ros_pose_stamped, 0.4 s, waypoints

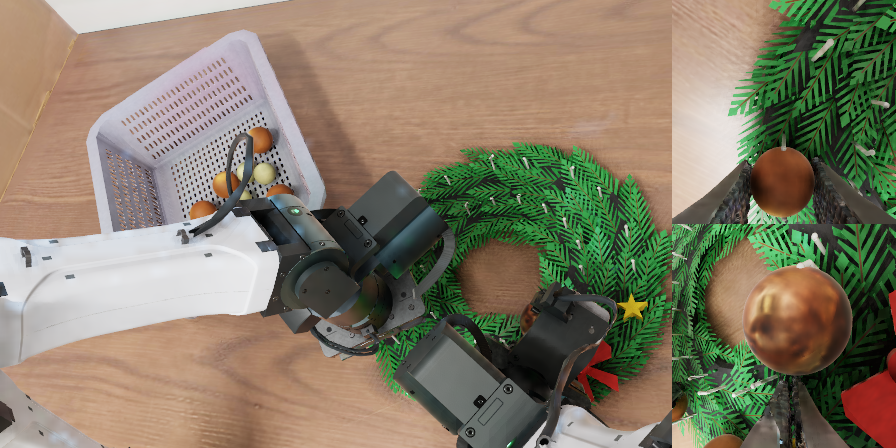R 213 -49 30, 60 23 -76, -32 -80 -50, 0. L 245 86 43, 22 14 -96, 50 -87 -2, 34. Camera -2 -201 699, 43 44 -79, 21 -90 -39
right_pose: {position: {x: 0.2134, y: -0.0487, z: 0.0304}, orientation: {x: -0.907, y: 0.240, z: -0.278, w: 0.203}}
right_gripper: {position: 0.0000}
left_pose: {position: {x: 0.2453, y: 0.0856, z: 0.0434}, orientation: {x: -0.958, y: -0.254, z: -0.126, w: 0.042}}
left_gripper: {position: 0.0337}

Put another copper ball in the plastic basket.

right_pose: {position: {x: 0.2057, y: -0.0566, z: 0.0188}, orientation: {x: -0.916, y: 0.236, z: -0.266, w: 0.185}}
left_pose: {position: {x: 0.2512, y: 0.0834, z: 0.0758}, orientation: {x: -0.957, y: -0.257, z: -0.130, w: 0.040}}
left_gripper: {position: 0.0280}
